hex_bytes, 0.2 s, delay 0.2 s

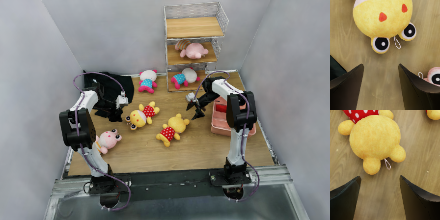R 124 834 539, -76 60 -27, -39 -8 92, 63. L -277 837 535, 63 77 13, 21 0 -98, 55. Camera 935, -2 83 56, 100 3 0

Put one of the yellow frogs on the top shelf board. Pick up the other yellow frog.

8018048037F98047F83ED800800800800800800537
